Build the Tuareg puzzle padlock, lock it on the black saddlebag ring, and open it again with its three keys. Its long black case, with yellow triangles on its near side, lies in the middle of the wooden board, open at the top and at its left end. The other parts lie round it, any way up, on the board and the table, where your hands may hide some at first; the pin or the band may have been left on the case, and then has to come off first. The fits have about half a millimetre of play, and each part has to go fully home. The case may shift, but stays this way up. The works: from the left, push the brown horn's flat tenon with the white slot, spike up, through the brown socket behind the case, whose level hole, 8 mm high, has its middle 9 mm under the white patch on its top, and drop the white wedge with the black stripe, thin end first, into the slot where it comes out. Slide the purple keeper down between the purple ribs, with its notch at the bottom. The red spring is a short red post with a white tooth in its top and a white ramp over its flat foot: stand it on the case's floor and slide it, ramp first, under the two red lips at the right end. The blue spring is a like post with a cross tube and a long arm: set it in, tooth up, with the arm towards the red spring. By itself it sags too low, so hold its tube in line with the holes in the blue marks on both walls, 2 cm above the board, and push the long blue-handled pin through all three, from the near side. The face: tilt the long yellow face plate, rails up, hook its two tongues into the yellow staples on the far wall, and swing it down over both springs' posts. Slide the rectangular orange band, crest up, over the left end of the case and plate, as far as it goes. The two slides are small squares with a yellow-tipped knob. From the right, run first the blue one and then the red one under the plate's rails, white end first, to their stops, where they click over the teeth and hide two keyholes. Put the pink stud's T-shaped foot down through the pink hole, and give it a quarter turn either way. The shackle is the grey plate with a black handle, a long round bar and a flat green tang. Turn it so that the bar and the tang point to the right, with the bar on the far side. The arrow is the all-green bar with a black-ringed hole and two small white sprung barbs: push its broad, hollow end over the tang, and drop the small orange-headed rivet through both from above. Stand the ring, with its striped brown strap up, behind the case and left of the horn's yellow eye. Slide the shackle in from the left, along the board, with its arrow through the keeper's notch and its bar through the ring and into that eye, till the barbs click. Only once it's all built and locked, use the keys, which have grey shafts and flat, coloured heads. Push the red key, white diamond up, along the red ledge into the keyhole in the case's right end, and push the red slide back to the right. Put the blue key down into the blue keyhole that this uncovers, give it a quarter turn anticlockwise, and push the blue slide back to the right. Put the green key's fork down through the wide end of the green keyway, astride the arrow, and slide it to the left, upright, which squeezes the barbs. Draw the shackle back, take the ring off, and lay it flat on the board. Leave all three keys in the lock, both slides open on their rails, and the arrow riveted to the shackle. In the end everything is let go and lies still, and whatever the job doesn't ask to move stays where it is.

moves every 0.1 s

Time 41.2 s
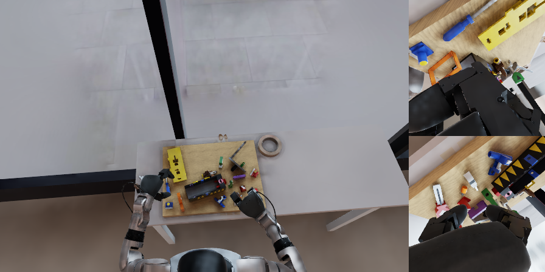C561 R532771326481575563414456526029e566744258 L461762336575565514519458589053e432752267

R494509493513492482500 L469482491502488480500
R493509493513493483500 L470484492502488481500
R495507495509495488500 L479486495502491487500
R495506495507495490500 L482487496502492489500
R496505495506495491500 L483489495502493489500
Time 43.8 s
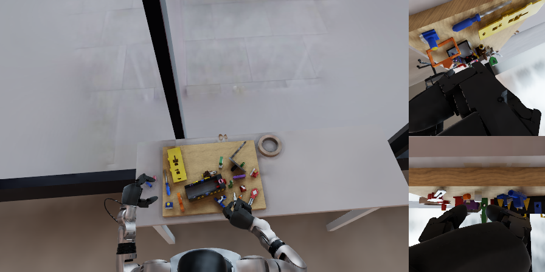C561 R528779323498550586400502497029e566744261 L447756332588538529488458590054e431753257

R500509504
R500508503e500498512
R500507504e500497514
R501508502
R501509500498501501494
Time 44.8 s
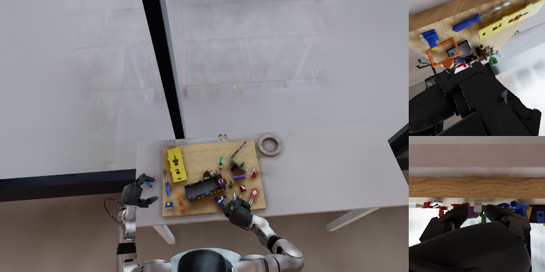C561 R528783325497551586400502496024e565744267 L447756332588538530488458590054e431753257

R500502499
hold
hold
hold
R499501500
R497502501
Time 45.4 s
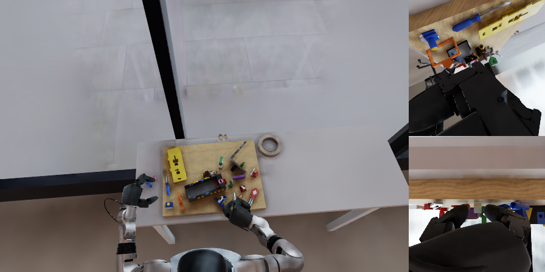C561 R527784325498551586400502497024e565744267 L447756332588538530488458590054e431753257

R497501501
hold
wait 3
R499500501
hold
hold
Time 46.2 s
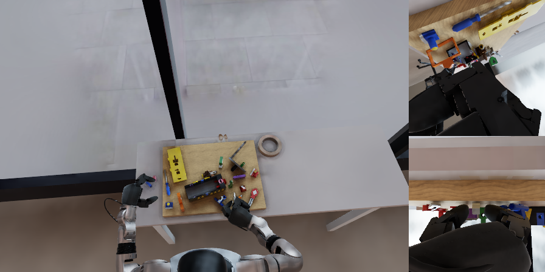C561 R527784325498551586400501497024e565745267 L447756332588538530488458590054e431753257

hold
hold
hold
R500501499
R500502499
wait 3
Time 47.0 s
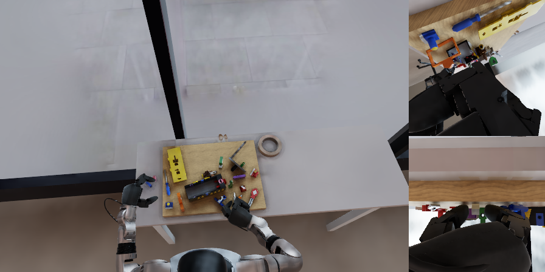C561 R527785325498551586400501496024e564745267 L447756332588538530488458590054e431753257

hold
R500501500500500500479
R500501500500500500479
R500501499500499500488
R501501499500500499493
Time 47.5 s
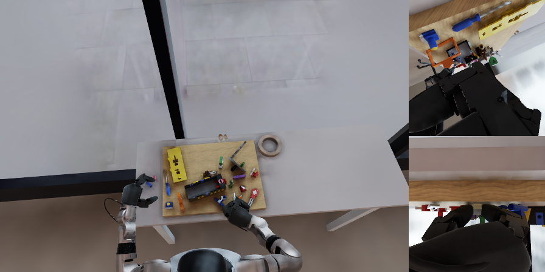C561 R527784325497550586400501496011e564745267 L447756332588538530488458590054e431753257

R501501499500500499493
R501501500499500500494
hold
hold
hold
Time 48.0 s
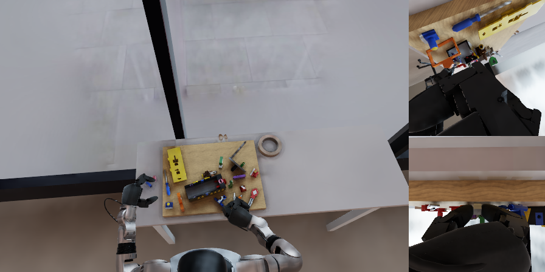C561 R527784325497550586400501496011e565744267 L447756332588538530488458590054e431753257

hold
R500488499
R500476499
R498477500
R495485502502500503494
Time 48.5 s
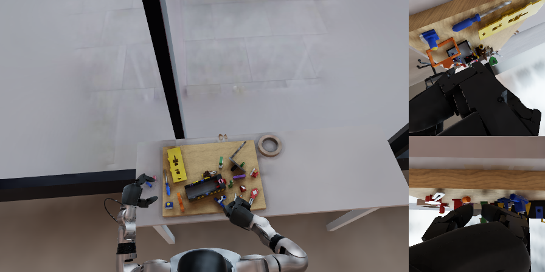C561 R527780324498553585400503495011e567741267 L447756332588538530488458590054e431753257

R497492503503500502494
R498494503503500501494
R498494503503500501494
R499494503503501501494
R499494503
R499496502
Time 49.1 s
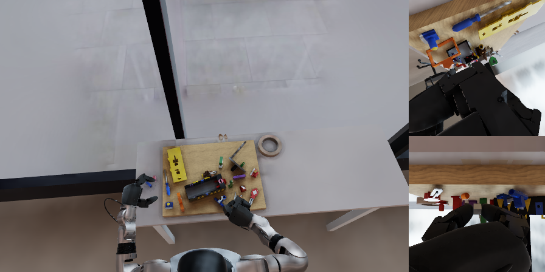C561 R527779325498551586400502496011e567741267 L447756332588538530488458590054e431753257

R499498501
hold
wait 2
R506492512499507503494
R511483524498515505494
R514480531496520508494
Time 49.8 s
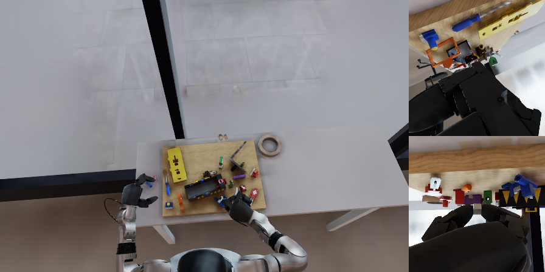C561 R529775330505551586400499507011e567740268 L447756332588538530488458590054e431753257

R515481531495521508494
R515485528494520509494
R513488526493520510494
R511491524493519511494
R511492523492519512494
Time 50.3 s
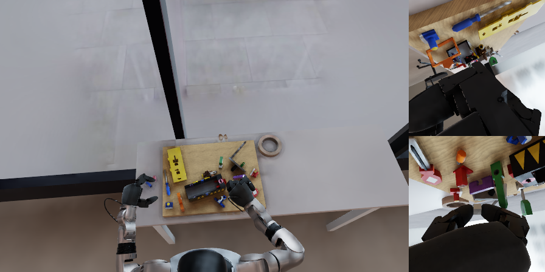C561 R533769342521561576408487536011e565741273 L447756332588538530488458590054e431753257

R512494521492519512494
R511495521492518512494
R510495520491517512494
R509496519491517513494
R506496517490516513494
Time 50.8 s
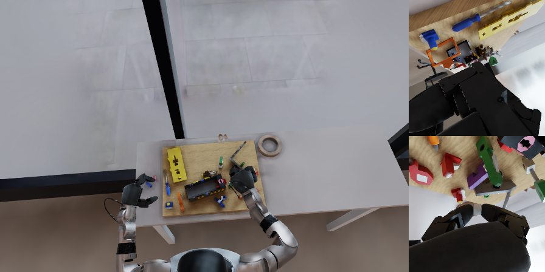C561 R536767350527575561424478561011e561742279 L447756332588538530488458590054e431753257

R503496516490516514494
R500495514489514514494
R498496513488513515494
R496495512488512516494
R493496510488511516494
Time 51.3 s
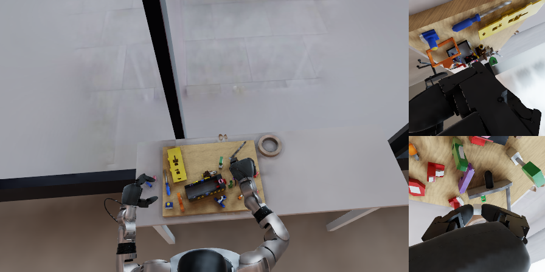C561 R534766356519589541444476579011e556742285 L447756332588538530488458590054e431753257

R490496508488510516494
R487495507488509517494
R485495506488507517494
R483495505487506518494
R482495504487505518494
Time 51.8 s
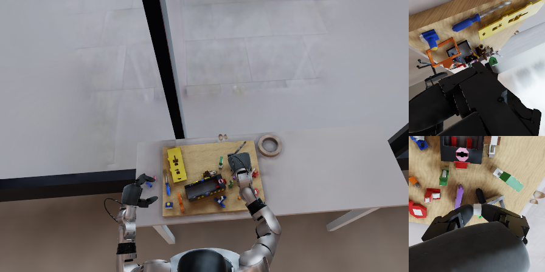C561 R528766357498598520459481589011e550742290 L447756332588538530488458590054e431753257

R481495503487505518494
R479496502487504518494
R477496502488504518494
R475496501488502518494
R474496500488501518494
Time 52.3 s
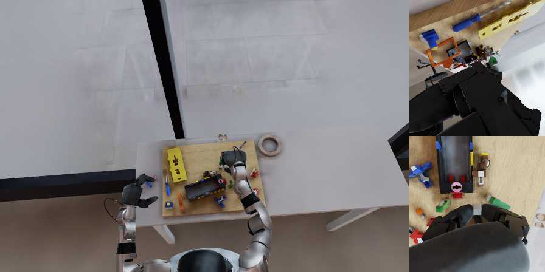C561 R518765357472596501469490595011e543740295 L447756332588538530488458590054e431753257

R475497499489499516494
R477497499491498513494
R480497499494497510494
R484496499496498508494
R488499500498498506494
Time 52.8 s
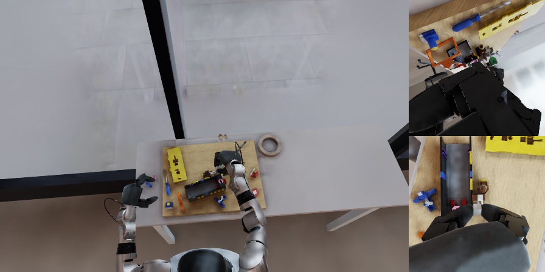C561 R510766356456589488470498595011e539740296 L447756332588538530488458590054e431753257

R491500501499498504494
R492501502500498503494
R492501502501498502494
R492501502501498502494
R492501502501498502494
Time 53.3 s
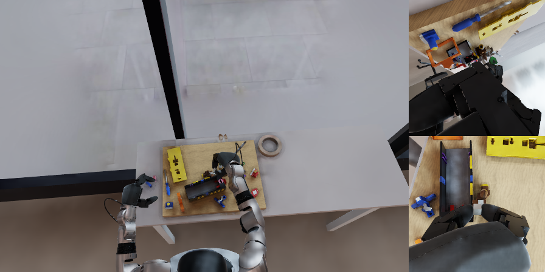C561 R508769356452586485469500595011e538740297 L447756332588538530488458590054e431753257

R494498502
R495496503
R496494503
R496494503
R496494503
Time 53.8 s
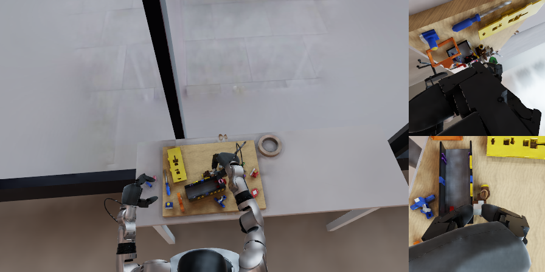C561 R508770356451586485469500595011e537740297 L447756332588538530488458590054e431753257

R496494503
R497496502
R498498500
hold
hold
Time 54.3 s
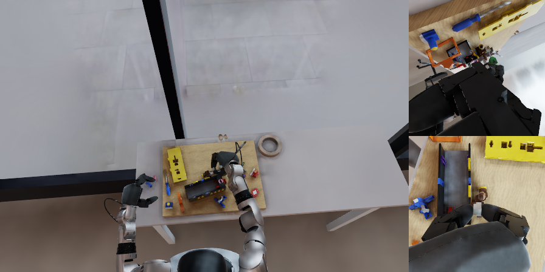C561 R507769356451586485468498595011e537740297 L447756332588538530488458590054e431753257

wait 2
R499501501
R499503503
R500503503
R500502501
hold
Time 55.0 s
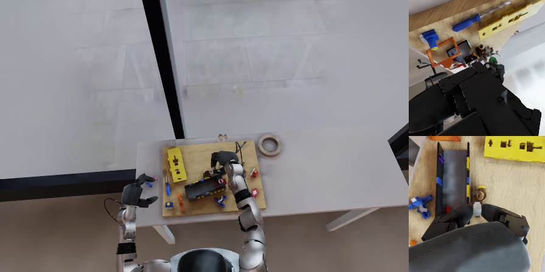C561 R507769357451586485468498595011e536739298 L447756332588538530488458590054e431753257

hold
hold
hold
R500501500
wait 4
R500502500
R501504501500501500494
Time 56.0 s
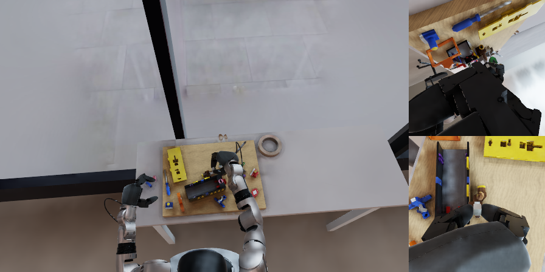C561 R507770357451586486468498595011e536739298 L447756332588538530488458590054e431753257

R501504500
R501503500
hold
R501502499
hold
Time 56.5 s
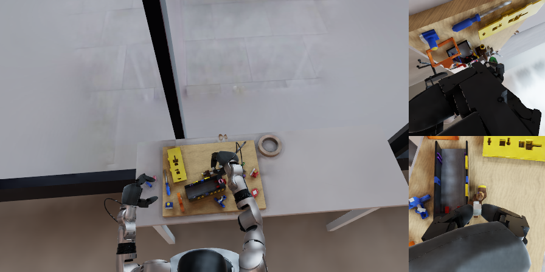C561 R507770357451586486469498595011e536739298 L447756332588538530488458590054e431753257

hold
R500503499
R501504499
R501505499
R500506499
R500505499
R500504499
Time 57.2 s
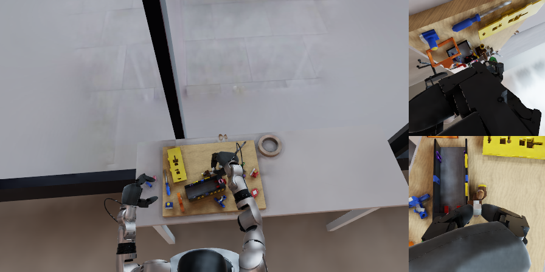C561 R507771357451586486469497595010e536739298 L447756332588538530488458590054e431753257

R500503499
R500502499
R500502499
R500502499
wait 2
R500501499499500499522
R500501499499500499522
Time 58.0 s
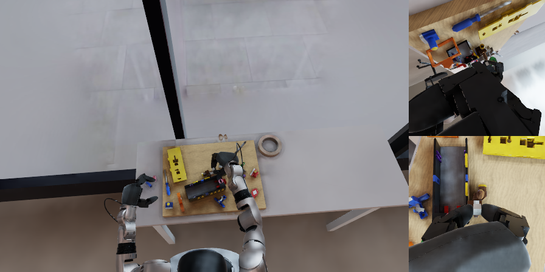C561 R507772357451586486469498595013e536739298 L447756332588538530488458590054e431753257

R500501499499500500514
R502499501500500499511
R502499502500500499508
R501499501500500499507
R500498502501500500506
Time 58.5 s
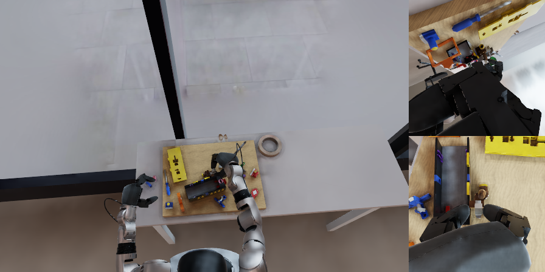C561 R507773357452586484469500595021e535739298 L447756332588538530488458590054e431753257

R499497502501500500505
R500497501501500500505
R500498501501500500505
R500499500500500500505
R500501500500500500505
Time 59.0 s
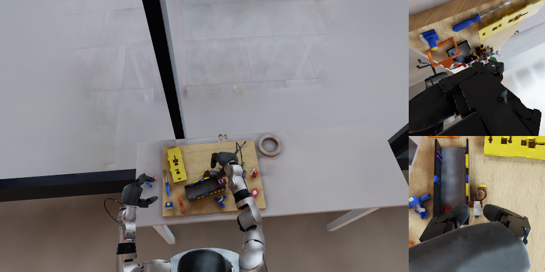C561 R507772357452586485468499595022e536739298 L447756332588538530488458590054e431753257

R500501500500500500505
R503489500
R505476501
R512470500501501494500
R517471498503503489500
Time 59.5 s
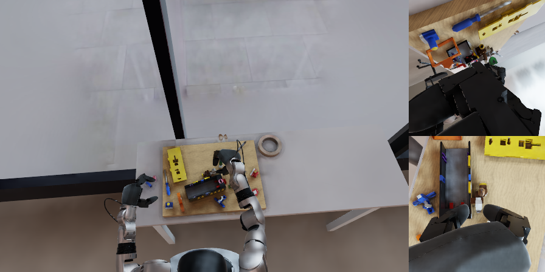C561 R510765357455588486469500595022e538738298 L447756332588538530488458590054e431753257

R521477496505503482500
R521483495505503480500
R523493494504504479500
R524498494504505479500
R525507494504505478500
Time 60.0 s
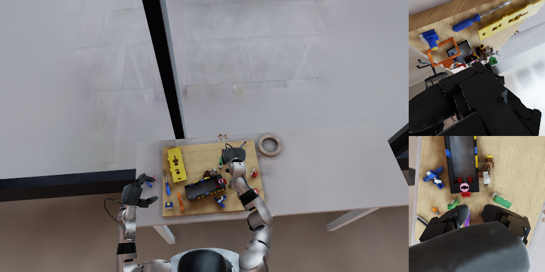C561 R520759355483598495474501596022e544737297 L447756332588538530488458590054e431753257

R525513495504505478500
R524520495504505480500
R522521496504504482500
R519519497504504485500
R516515499504503488500
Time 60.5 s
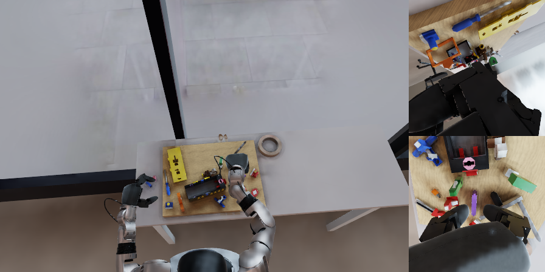C561 R528767353510599500478502598022e545739294 L447756332588538530488458590054e431753257

R514514499503503490500
R511512499502503492500
R510510499502503494500
R510509499502502495500
R509508499501502495500
